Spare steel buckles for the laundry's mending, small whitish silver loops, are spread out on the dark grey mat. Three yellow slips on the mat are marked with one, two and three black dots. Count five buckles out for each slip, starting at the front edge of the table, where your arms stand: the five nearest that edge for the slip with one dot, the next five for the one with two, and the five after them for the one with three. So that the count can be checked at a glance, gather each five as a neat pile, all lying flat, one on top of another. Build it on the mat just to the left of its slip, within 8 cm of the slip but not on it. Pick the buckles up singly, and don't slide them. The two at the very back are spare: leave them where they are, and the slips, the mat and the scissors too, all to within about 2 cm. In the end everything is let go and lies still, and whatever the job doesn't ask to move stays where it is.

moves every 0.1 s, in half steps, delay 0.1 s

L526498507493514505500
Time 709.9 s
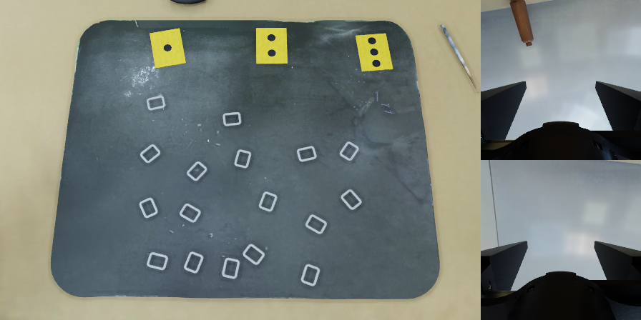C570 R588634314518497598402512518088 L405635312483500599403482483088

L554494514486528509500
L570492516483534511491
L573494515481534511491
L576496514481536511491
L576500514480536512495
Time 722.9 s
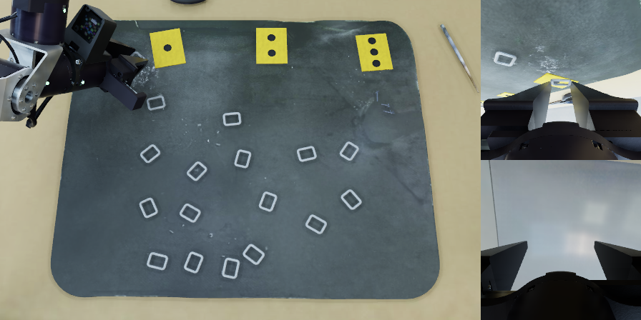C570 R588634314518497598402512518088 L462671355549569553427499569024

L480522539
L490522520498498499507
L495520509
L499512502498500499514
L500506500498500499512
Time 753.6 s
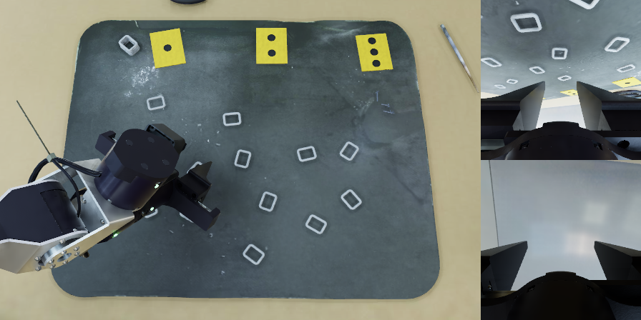C570 R588634314518497598402512518088 L486666310544569557421500561040

L533510427
L536510426502500501500
L535514428
L533514432
L523508456
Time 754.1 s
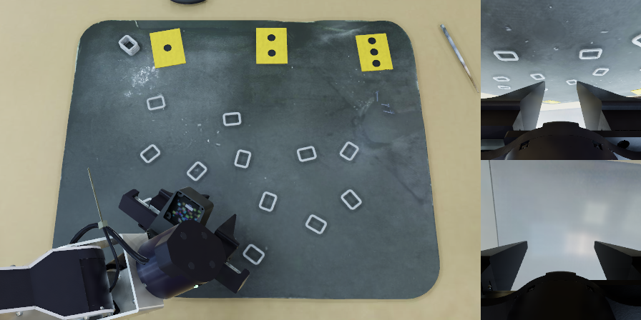C570 R588634314518497598402512518088 L493668294543569558420500560040

L518508464
L515508467
L518508464
L515506472
L512506477
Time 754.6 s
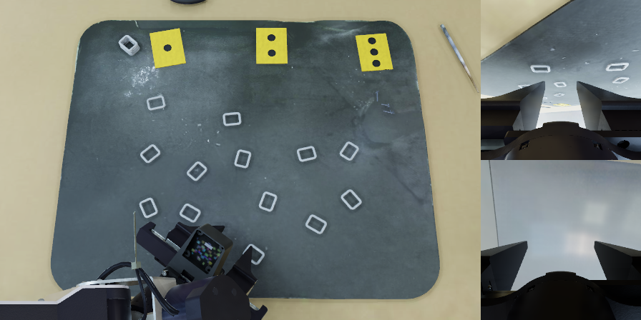C570 R588634314518497598402512518088 L498670285544569557420500560040

L509504482
L507504486
L507502486
L506504485
L507502486
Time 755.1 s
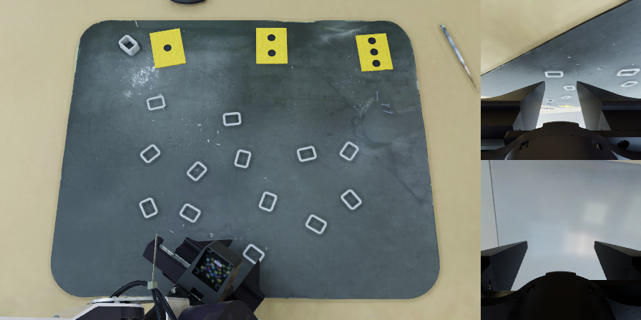C570 R588634314518497598402512518088 L500671281544570557420500561040

L505502491
hold
hold
hold
hold
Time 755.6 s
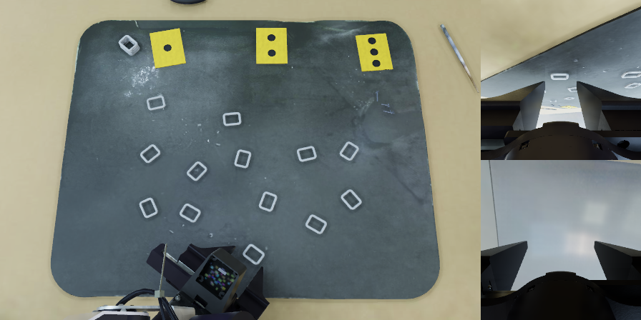C570 R588634314518497598402512518088 L501672280543570557421500561040

hold
hold
hold
L506512514
L513524527500502500500
L510526523
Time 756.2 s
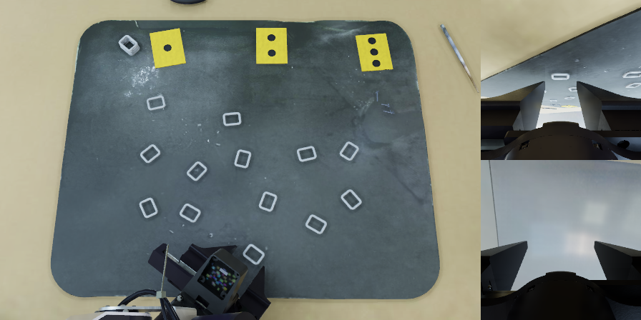C570 R588634314518497598402512518088 L502673281544569558421499561040

L503526513
L500516504499502502478
L499508502497502501478
L500502500497500501488
L499500502497500501494
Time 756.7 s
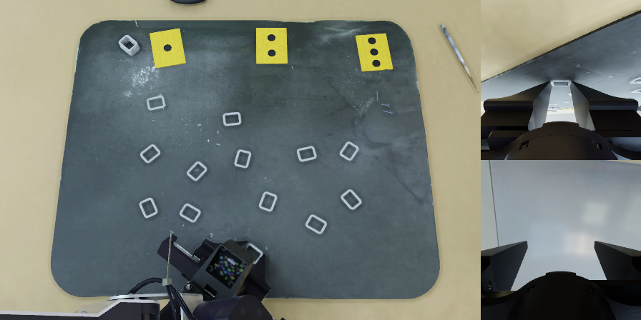C570 R588634314518497598402512518088 L503675283544569558421500561024

L497488501499500502494
L497478501499500502494
L492458516500502500504
L488442532
L476446551499500493500
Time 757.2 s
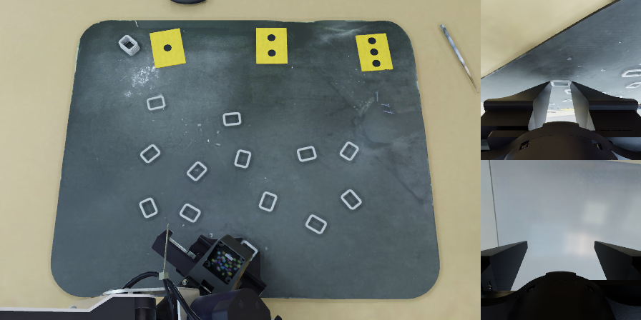C570 R588634314518497598402512518088 L501672285542571557422497562024

L472458560499502493500
L467470564
L460480565
L462484566500500496500
L462486566
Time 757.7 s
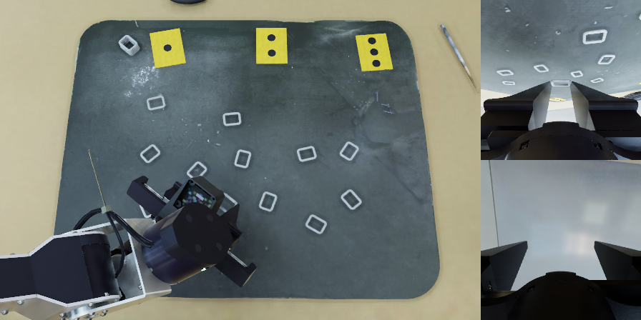C570 R588634314518497598402512518088 L494664300546570555424499565024

L459490567501500498500
L460492565
L461494568
L461494568502500496500
L461498568
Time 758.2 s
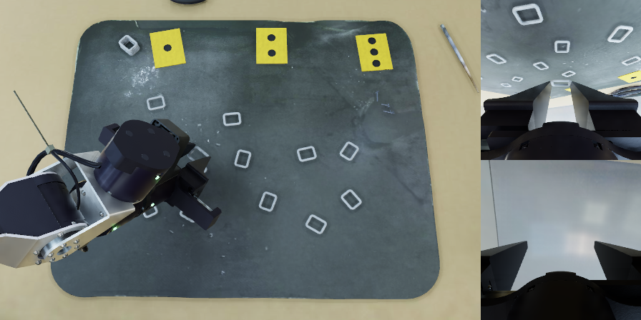C570 R588634314518497598402512518088 L485663315547570554425499566024

L459500567
L460504565498500499500
L462506566
L462504570501500498500
L462504570
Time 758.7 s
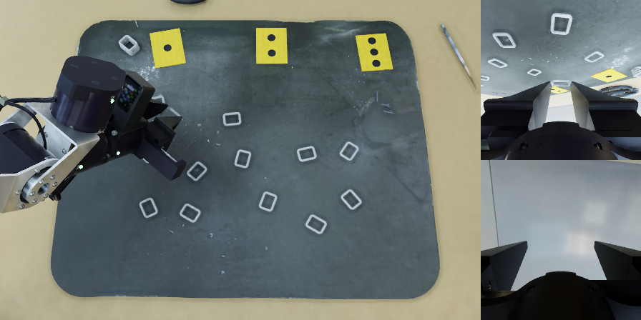C570 R588634314518497598402512518088 L475665329548570552426500568024

L460506569
L464506565500500500500
L476504542
L479506536
L481508533
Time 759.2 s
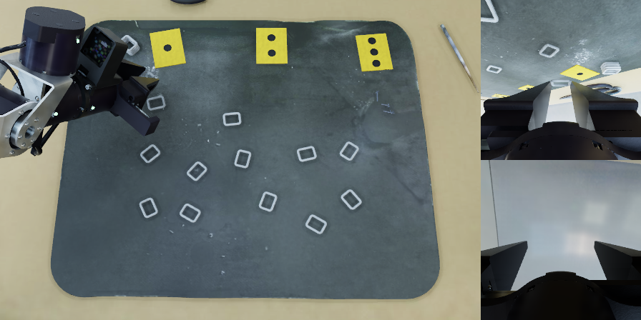C570 R588634314518497598402512518088 L468666341549570552427500568024

L481506533
L484506528
L488504523
L491504518
L492502516
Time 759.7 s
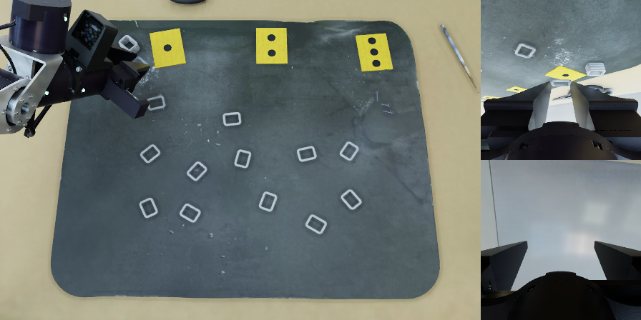C570 R588634314518497598402512518088 L464667348548570552426500568024

L493502514
L493500514
L493502514
L496500512
L499500506
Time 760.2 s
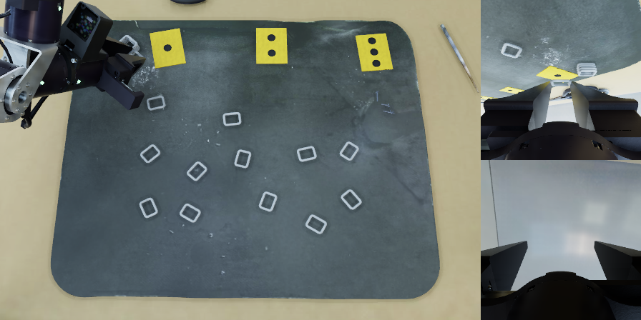C570 R588634314518497598402512518088 L463668351548570552426500567024

hold
hold
hold
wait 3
L491502522
L482506545
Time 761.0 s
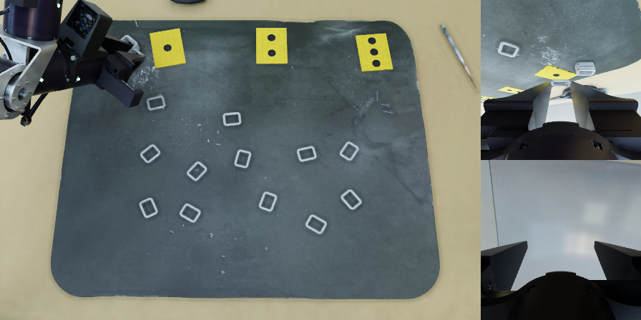C570 R588634314518497598402512518088 L463668352549570552427500569024

L477512549
L481518537
L490520520500498500507
L495518509
L499510502500500500514
